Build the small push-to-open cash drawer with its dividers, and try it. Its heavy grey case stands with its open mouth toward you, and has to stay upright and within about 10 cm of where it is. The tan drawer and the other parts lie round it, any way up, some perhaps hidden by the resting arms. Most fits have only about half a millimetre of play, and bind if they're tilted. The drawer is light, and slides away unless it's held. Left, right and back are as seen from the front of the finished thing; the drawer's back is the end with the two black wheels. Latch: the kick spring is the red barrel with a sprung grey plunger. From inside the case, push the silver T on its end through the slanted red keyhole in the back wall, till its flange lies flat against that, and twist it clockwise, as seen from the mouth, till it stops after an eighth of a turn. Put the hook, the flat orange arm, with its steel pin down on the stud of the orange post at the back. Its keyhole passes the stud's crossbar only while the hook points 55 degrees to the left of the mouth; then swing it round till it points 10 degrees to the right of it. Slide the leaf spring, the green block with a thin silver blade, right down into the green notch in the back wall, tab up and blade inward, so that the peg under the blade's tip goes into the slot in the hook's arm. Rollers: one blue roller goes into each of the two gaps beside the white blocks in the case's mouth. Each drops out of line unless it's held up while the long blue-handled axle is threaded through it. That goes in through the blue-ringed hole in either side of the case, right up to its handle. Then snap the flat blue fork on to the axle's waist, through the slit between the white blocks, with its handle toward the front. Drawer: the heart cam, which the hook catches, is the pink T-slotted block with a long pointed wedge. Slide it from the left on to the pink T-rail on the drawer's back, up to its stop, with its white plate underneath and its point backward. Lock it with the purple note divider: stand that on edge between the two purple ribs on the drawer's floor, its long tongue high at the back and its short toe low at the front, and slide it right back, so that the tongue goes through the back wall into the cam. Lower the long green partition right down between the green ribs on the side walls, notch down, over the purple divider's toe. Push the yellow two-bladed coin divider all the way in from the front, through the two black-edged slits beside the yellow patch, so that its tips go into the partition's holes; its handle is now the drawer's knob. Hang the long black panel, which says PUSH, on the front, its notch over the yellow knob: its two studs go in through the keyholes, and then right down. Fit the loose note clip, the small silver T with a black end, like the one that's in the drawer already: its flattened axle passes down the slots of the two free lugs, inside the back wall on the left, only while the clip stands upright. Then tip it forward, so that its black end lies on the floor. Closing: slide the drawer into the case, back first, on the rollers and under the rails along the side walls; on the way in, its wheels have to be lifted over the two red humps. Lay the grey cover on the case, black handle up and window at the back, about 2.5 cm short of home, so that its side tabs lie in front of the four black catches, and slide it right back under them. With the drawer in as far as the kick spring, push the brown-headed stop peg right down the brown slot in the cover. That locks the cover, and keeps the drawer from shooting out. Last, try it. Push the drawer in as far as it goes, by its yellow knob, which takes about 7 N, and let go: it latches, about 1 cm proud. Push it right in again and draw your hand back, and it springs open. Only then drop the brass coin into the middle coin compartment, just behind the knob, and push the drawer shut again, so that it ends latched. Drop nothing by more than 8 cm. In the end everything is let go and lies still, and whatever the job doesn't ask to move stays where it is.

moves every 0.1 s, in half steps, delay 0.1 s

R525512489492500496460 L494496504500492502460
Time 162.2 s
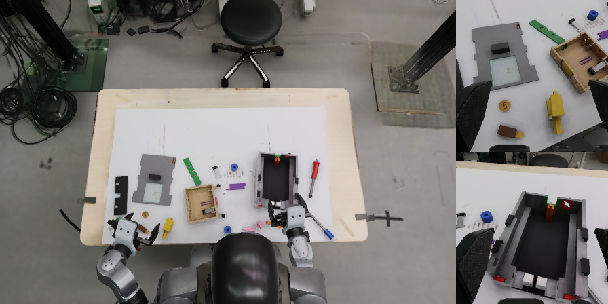C572 R545742297485535592599500516083e554721208 L443740280532557575593493465082e457721210

R551524478484502495460 L488492507502486504460
R567530471480504495460 L484490509502480506460
R572524467480504495480 L482492505502478506479
R578518464482502495492 L482496503500478504491
R578516464482502497500 L484498501498478502500
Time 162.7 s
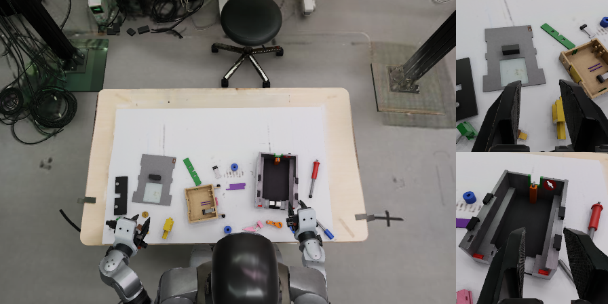C572 R555746292487545588599497516030e558719206 L441739281523557579597495476030e458722211

R583504468484504497500 L488498501498486502500
R583494468484504497500 L494498500500492502500
R581488470486504497500 L496498500
R557490477490504498500
R547484484494502500500
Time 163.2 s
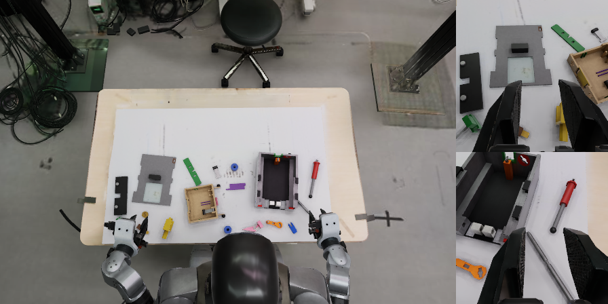C572 R570746286488555583599497516030e565714204 L439739282516557580598496483030e459723211

R541480486
R541478488496500500500
R537482488e522476497
R536484490
R530486493498502498500
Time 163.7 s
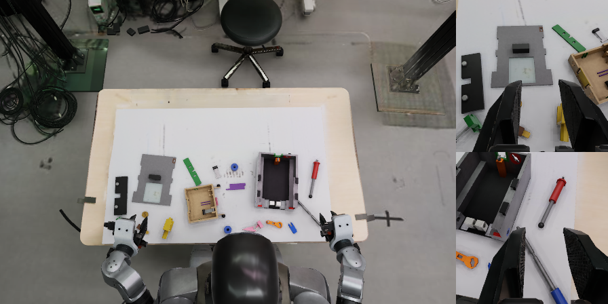C572 R576743284486557581598498519030e569710204 L439739282516557580599496483030e459723211

R526486495
R526488493
R526490493498504498500
R526490493
R524492493496502498500
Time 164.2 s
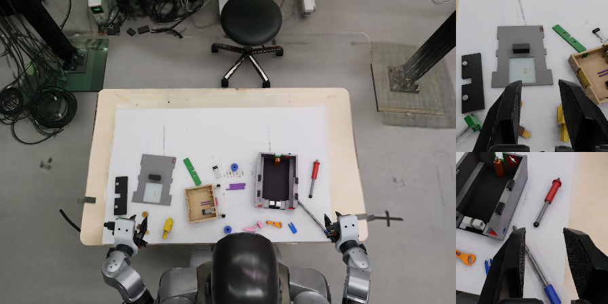C572 R579740283485557581598498519030e571708204 L439739282516557580599496484030e459723211

R522494493
R518496495
R516498495
R516498495
R516498497
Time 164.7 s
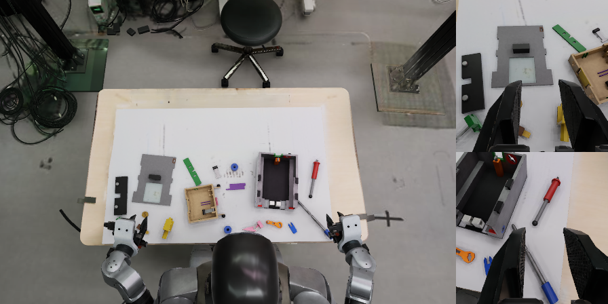C572 R580740283485558580598499520030e572707204 L439739282516557580599496484030e459723211

R516498497
R516496497
R514496497
R514496497
R514496497
R514496497
R514496497
R512498497
R508500498
R504500498
hold
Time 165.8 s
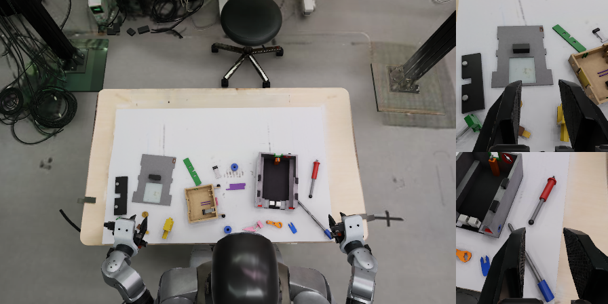C572 R582739283486559580598498519030e573707205 L439739282516557580599496484030e459723211

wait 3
R507520522496512504504
R512540543492522506500
R510546544488522507500
R506554540484522507500
R504558546482524507500
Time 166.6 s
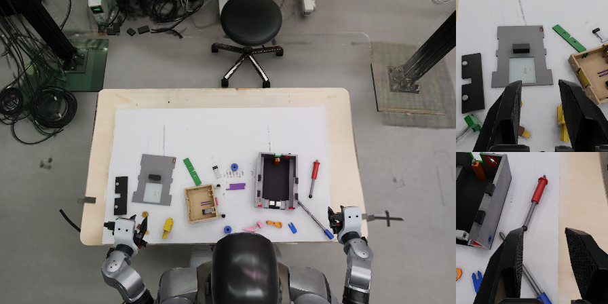C572 R584744289493561579600501508033e574712211 L439739282516557580599496484030e459723211

R500556544482520509500
R494558542478518507500
R490560547478518505500
R486554549480516505500
R482558545476514503500
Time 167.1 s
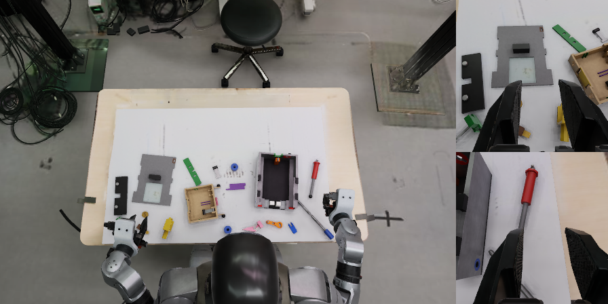C572 R584755301502570572599505491033e575720226 L439739282516557580599496484030e459723211

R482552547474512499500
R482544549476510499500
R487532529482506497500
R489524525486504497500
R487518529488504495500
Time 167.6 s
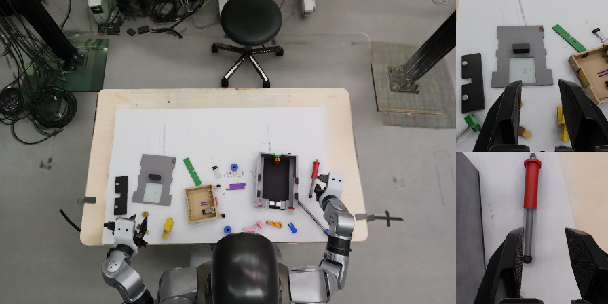C572 R582764310507580559598505481033e572724242 L439739282516557580599496484030e459723211

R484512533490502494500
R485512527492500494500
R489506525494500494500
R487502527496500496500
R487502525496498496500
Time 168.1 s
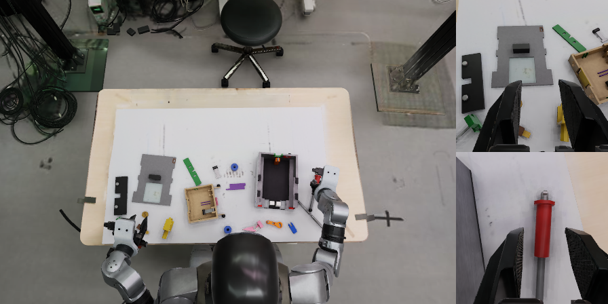C572 R580768314511585552597501477033e569724249 L439739282516557580599496484030e459723211

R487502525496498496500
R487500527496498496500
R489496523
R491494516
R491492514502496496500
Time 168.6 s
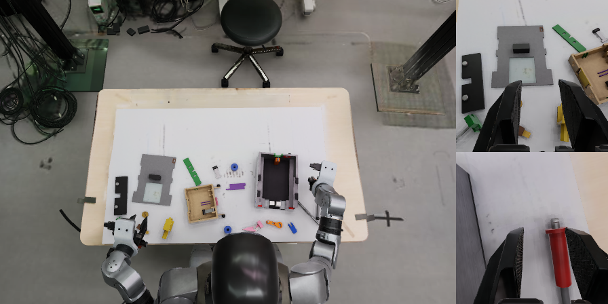C572 R580770316513587548597500475033e568724253 L439739282516557580599496484030e459723211

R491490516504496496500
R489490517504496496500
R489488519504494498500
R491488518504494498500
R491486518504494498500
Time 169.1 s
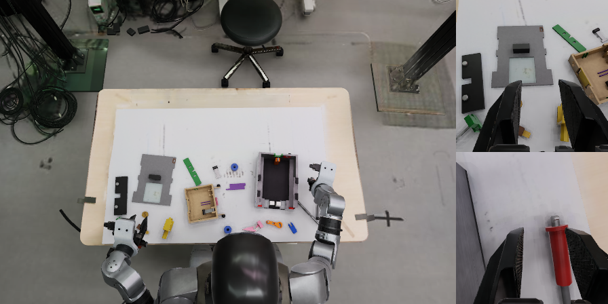C572 R579770315513587547597499475033e568724253 L439739282516557580599496484030e459723211

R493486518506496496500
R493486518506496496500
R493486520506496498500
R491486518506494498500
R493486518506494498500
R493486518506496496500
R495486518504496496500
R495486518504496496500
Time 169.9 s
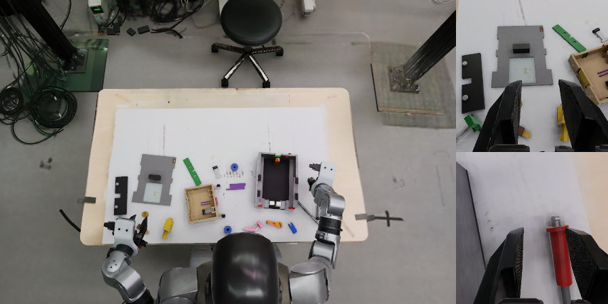C572 R579770315513587547597499475033e568724252 L439739282516557580599496484030e459723211

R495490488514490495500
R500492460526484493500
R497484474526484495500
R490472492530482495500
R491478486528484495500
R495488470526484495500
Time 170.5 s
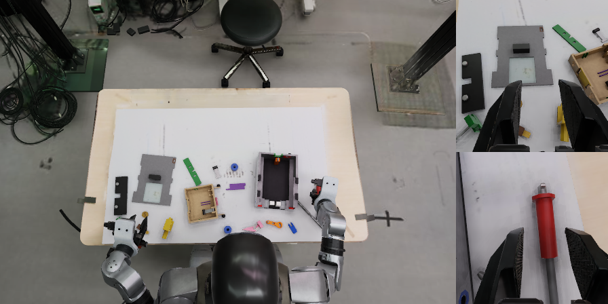C572 R581772305512582556598499480033e570725239 L439739282516557580599496484030e459723211

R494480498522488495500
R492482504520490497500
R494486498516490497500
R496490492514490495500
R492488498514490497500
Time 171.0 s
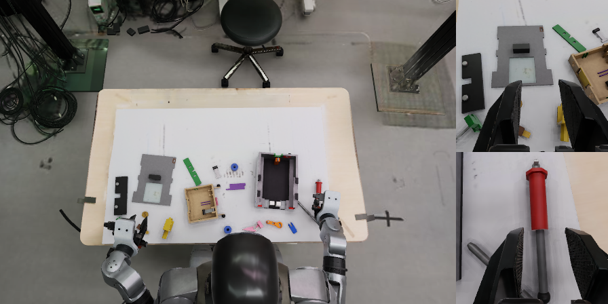C572 R582772298510575565599499485033e570724227 L439739282516557580599496484030e459723211

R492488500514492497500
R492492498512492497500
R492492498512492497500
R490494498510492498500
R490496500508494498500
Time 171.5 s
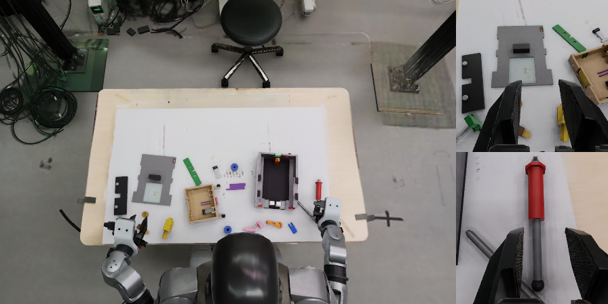C572 R583771295509571570599499489033e570723221 L439739282516557580599496484030e459723211

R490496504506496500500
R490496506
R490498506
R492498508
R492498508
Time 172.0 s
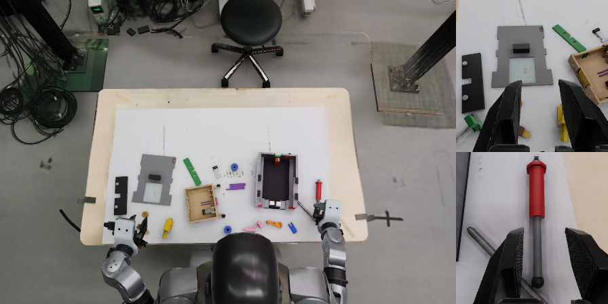C572 R582771294508570571599499490033e569722220 L439739282516557580599496484030e459723211

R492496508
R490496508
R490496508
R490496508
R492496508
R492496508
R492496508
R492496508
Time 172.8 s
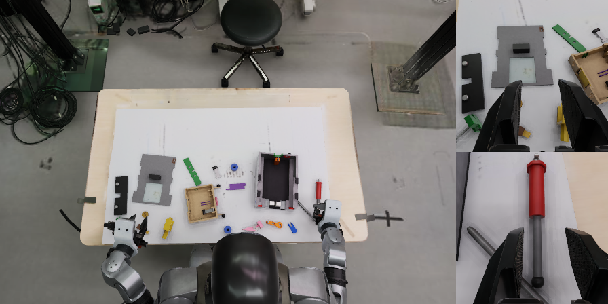C572 R582771294508570571599499489033e569722220 L439739282516557580599496484030e459723211

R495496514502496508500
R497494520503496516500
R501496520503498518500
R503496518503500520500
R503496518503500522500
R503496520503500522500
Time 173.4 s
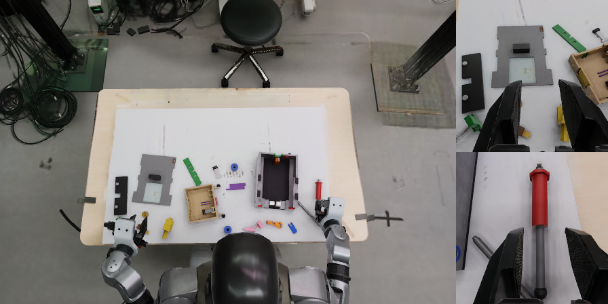C572 R583771297500569572599509491033e571723223 L439739282516557580599496484030e459723211

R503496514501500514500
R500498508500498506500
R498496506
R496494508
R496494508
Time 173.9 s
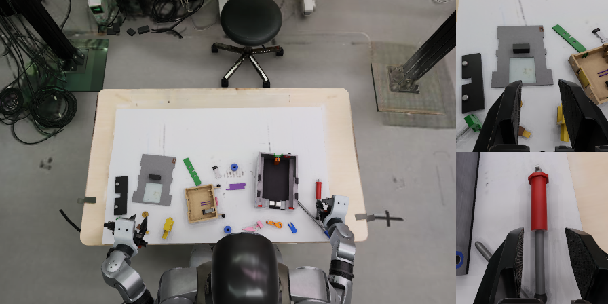C572 R583771298495569572598517490033e572722225 L439739282516557580599496484030e459723211

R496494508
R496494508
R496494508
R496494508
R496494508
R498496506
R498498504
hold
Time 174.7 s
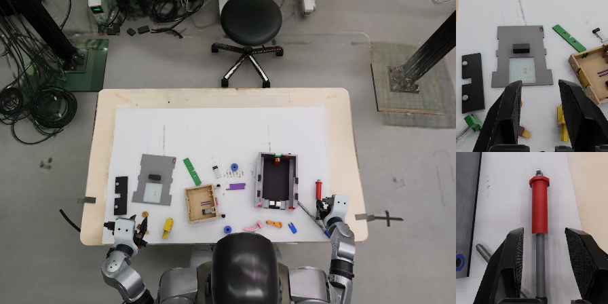C572 R583770299495569573598517491033e572723226 L439739282516557580599496484030e459723211

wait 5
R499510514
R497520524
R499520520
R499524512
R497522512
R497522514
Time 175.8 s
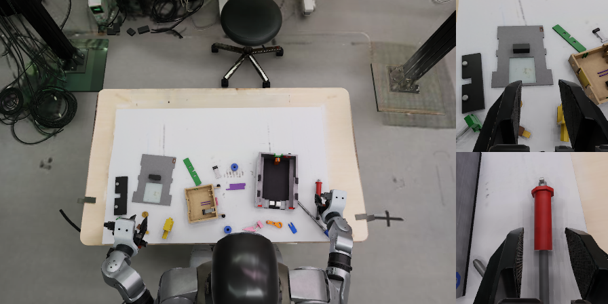C572 R583773304494568573598518491033e572724230 L439739282516557580599496484030e459723211

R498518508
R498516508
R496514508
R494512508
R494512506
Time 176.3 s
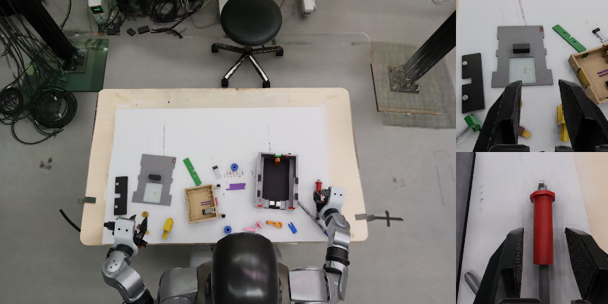C572 R583776307495568573598517491033e571725234 L439739282516557580599496484030e459723211

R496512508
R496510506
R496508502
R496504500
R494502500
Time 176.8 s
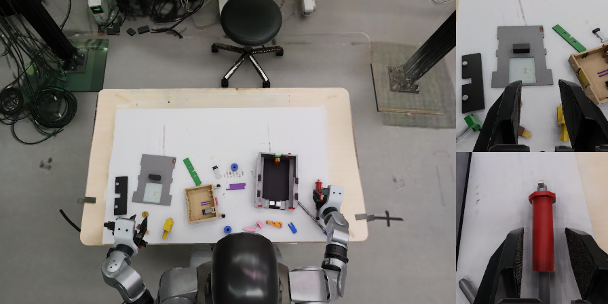C572 R583777308495568573598517491033e571725236 L439739282516557580599496484030e459723211

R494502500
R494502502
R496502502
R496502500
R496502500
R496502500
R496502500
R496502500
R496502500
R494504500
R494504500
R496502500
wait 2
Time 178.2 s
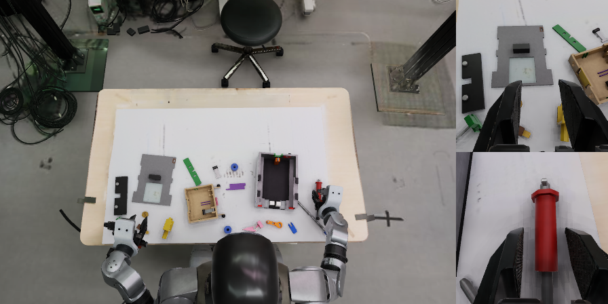C572 R582778308494568573598517491033e570725236 L439739282516557580599496484030e459723211

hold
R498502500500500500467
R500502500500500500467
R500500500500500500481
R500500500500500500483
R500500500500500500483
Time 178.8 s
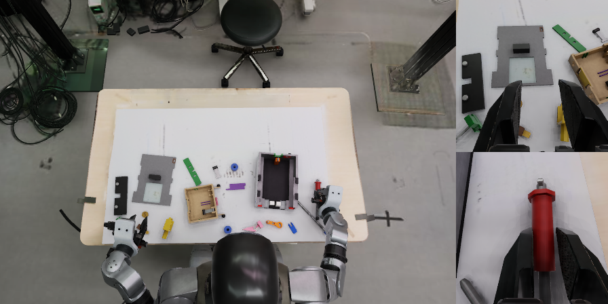C572 R582778308494568573598517491017e570725236 L439739282516557580599496484030e459723211

R500502500500500500483
hold
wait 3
R500482500
R500462500
R486430509499500488490
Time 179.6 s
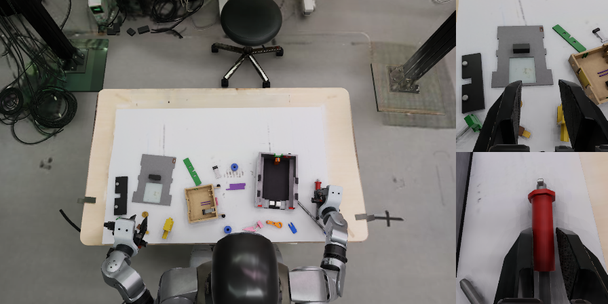C572 R582777307495569573598517491017e570725236 L439739282516557580599496484030e459723211

R475406517501500478490
R455402524498498468490
R447410525496500462490
R443430525494500456490
R439446523492498456490
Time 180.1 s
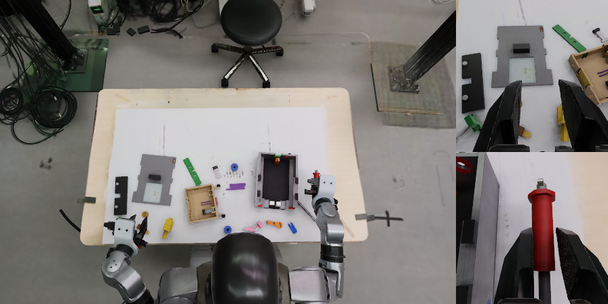C572 R575759312510569572599496491017e569726237 L439739282516557580599496484030e459723211

R445464521492500454490
R447478521492500452490
R449494518492500450490
R449504522494500450490
R453530520492500454490
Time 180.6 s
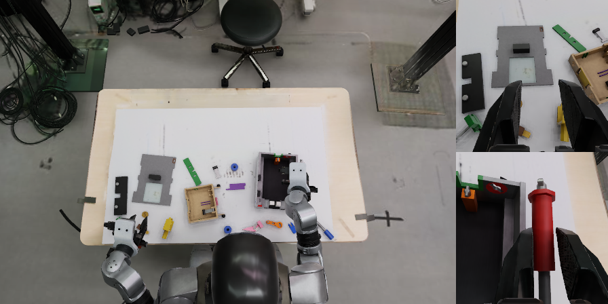C572 R562753318532565569593464492017e559729249 L439739282516557580599496484030e459723211

R459540520494498460490
R469538516497498470490
R477534511501498482490
R484528511502498490490
R490524508504498494490
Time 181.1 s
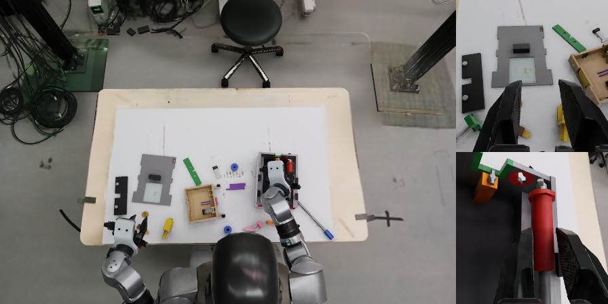C572 R555762321546560565582444494017e551729253 L439739282516557580599496484030e459723211

R490514508
R490510508
R492512504
R490512504
R490512504
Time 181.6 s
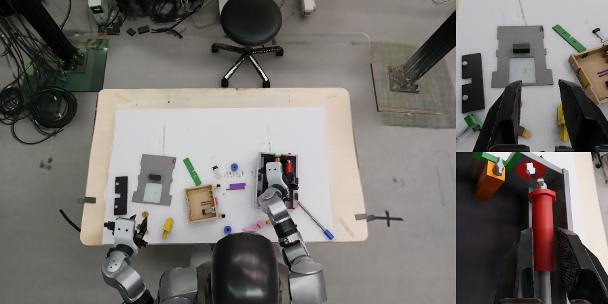C572 R556766321548559565581442493017e551729253 L439739282516557580599496484030e459723211

R490512502
R492512504
R492506504
R490500504
R490494504
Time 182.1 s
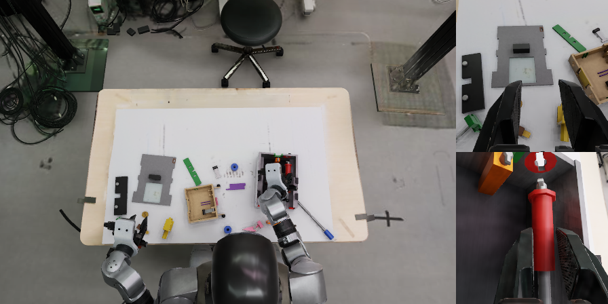C572 R556770321548559565581442493017e551729253 L439739282516557580599496484030e459723211

R490494504
R490494504
R490494504
R492494504
R492494504
R492494504
R492494504
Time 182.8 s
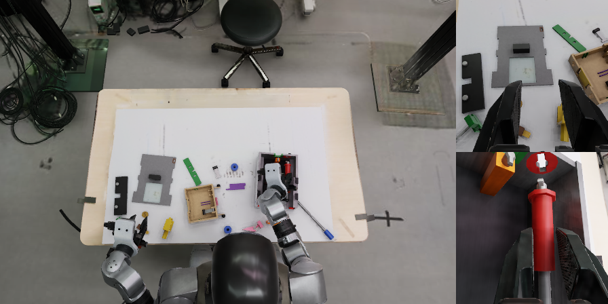C572 R555769321547559566581442493017e550729253 L439739282516557580599496484030e459723211

R494496504
R494496504
R494496504
R494496504
R494496504
R494496504
R494496502
R496496502
R498496502
R498496502
R498496502
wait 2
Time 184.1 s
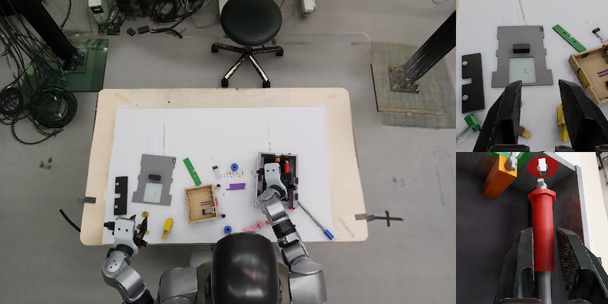C572 R555769322547558566581442493017e550729253 L439739282516557580599496484030e459723211

hold
R500498506
R501498512
R501498514
R503502512
R502502508
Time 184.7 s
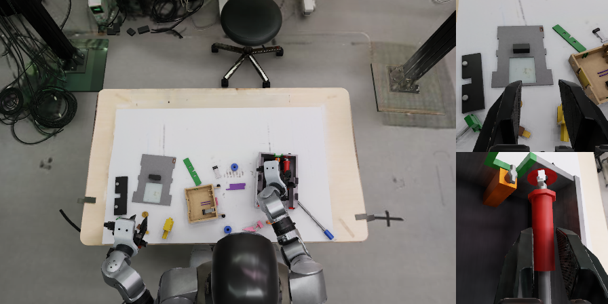C572 R554768324547558567581442494017e550729254 L439739282516557580599496484030e459723211

R502504504
R504502500
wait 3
R502502500502502502490
hold
hold
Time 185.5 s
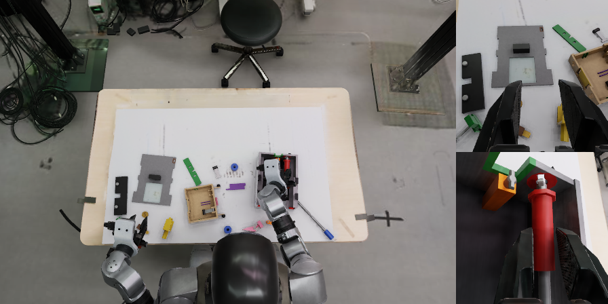C572 R554768325547558567581442493017e550728255 L439739282516557580599496484030e459723211

R502504496
R502506496
R502504496
R502504498
R502502498
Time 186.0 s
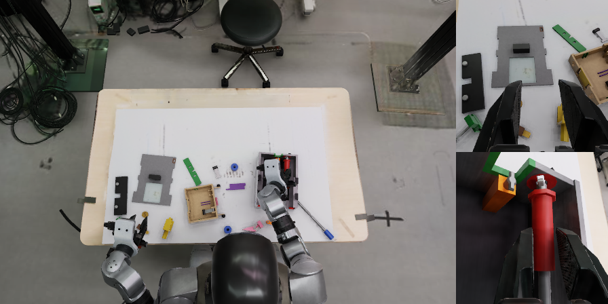C572 R554768325547558567582443493017e550728255 L439739282516557580599496484030e459723211

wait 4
R502502498498500498490
R502502498
hold
hold
hold
R500500502
R500500506
R500500510
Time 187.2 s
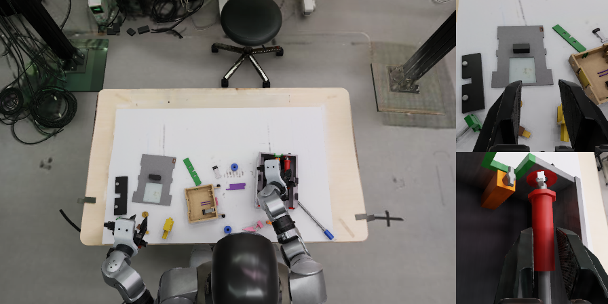C572 R555769324547558566581442493017e550728255 L439739282516557580599496484030e459723211

R499498512
R498498508
R498496506
R498496506
R498496504
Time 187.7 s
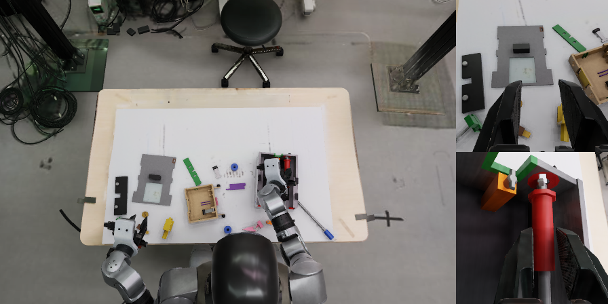C572 R555769325547558566581442494017e550728256 L439739282516557580599496484030e459723211

R498496504
R498496506
R498496504
R498496504
R498494506
R498496504
R498496504
R498496504
R498496504
R498494504
R496492504504498502490
R498492504
R500494504
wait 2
R500500500
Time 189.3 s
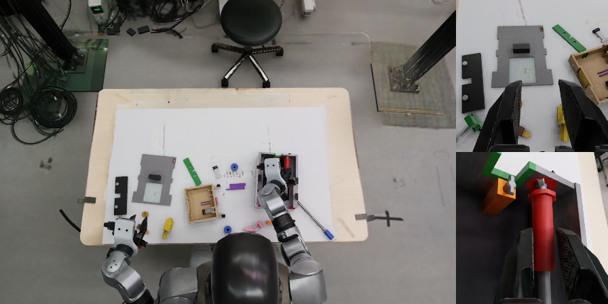C572 R555768326546558567581442493017e550728256 L439739282516557580599496484030e459723211

R498500500
hold
R498500502
R498498502
hold
R498498500
R500496500
R500498500
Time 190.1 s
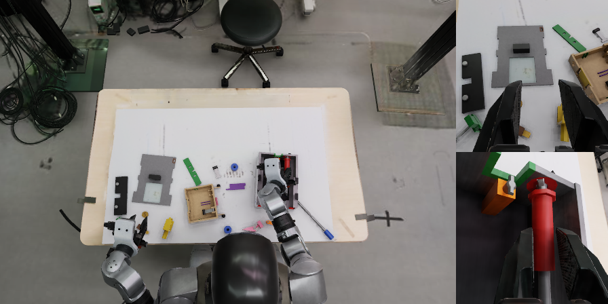C572 R555768326546558567581442493017e550728256 L439739282516557580599496484030e459723211

hold
hold
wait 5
R500500508
R501502514500500498490
R501502512
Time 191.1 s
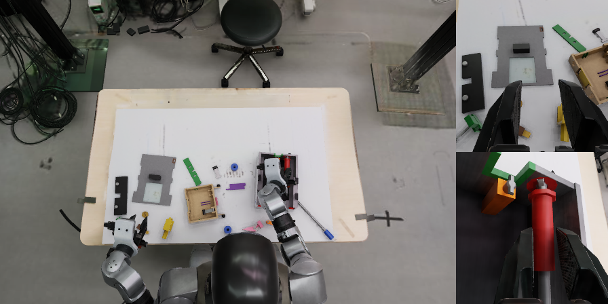C572 R555768326547558567581442493017e550728256 L439739282516557580599496484030e459723211

R501502512
R501500514
R500502510
R500502506
R502498506
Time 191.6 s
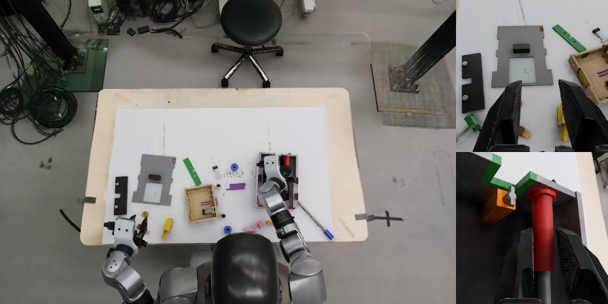C572 R555768328548557567580441493017e549727259 L439739282516557580599496484030e459723211

R502498506
R502498506
R502498506
R502498506
R502498506
R502498506
R502498506
R502498506
R502498506
R502498506
R502498506
R502498506500498510490
R500500506499498520490
R500500506500498534490
R498500506502498540490
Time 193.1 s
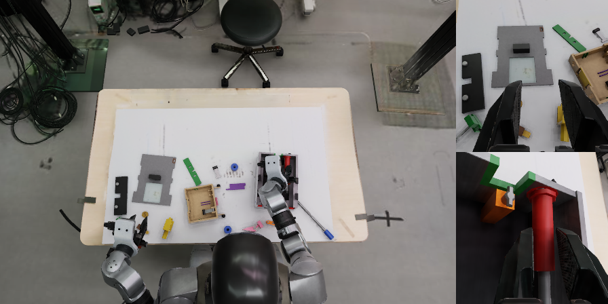C572 R555768328544560567583445494017e550727258 L439739282516557580599496484030e459723211

R498498506504500544490
R498498506504500544490
R498498504504500544490
R498498504504500544490
R498498504504500544490
